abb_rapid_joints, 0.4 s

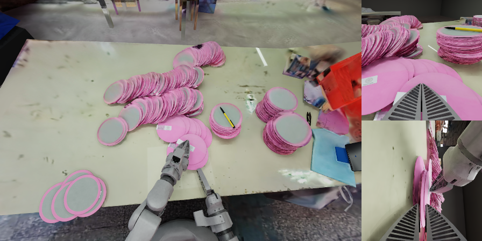R joints -37 -50 -69 -103 -30 -42 -26, 593 -156 39, 96 17 -20, 20 4 98, 12. L joints 16 3 44 -58 -26 23 2, 745 -117 50, 73 -46 -50, -53 -85 0, 0. Base. Camera 521 -37 777, 44 -8 -89, -14 -99 2
T_ROB_R: MoveAbsJ [-37.3,-49.6,-69.2,-102.9,-30.5,-42.0,-26.4], vmax, fine, tool0;
T_ROB_R: g_MoveTo 11.6;
T_ROB_L: MoveAbsJ [15.7,3.3,43.7,-58.4,-26.4,23.3,2.0], vmax, fine, tool0;
T_ROB_L: g_MoveTo 0.0;
Set_base [0.0,0.0,0.0];

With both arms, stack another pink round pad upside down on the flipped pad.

T_ROB_R: MoveAbsJ [-37.1,-49.4,-69.2,-102.8,-30.5,-41.8,-26.3], vmax, fine, tool0;
T_ROB_R: g_MoveTo 12.0;
T_ROB_L: MoveAbsJ [15.7,3.2,43.7,-58.3,-26.4,23.5,2.1], vmax, fine, tool0;
T_ROB_L: g_MoveTo 0.3;
Set_base [-0.1,0.0,0.0];
